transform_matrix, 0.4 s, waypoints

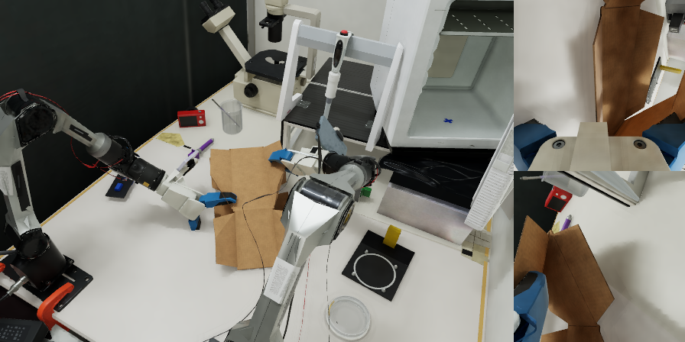R 511 -70 104, 28 87 -41, 33 -48 -81, 2. L 314 -18 20, 28 -78 -56, 32 -47 82, 2. Camera -208 -416 820, 63 35 -69, 48 -88 -1
right matrix: 0.900 0.335 0.278 0.511 -0.089 -0.484 0.870 -0.070 0.426 -0.808 -0.406 0.104; gripper: 0.002
left matrix: 0.906 0.317 0.281 0.314 0.408 -0.472 -0.781 -0.018 -0.115 0.822 -0.557 0.020; gripper: 0.002

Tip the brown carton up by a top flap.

right matrix: 0.882 0.370 0.290 0.486 -0.053 -0.535 0.843 -0.084 0.467 -0.759 -0.453 0.131; gripper: 0.000
left matrix: 0.903 0.324 0.283 0.315 0.414 -0.472 -0.779 -0.018 -0.119 0.820 -0.560 0.020; gripper: 0.000
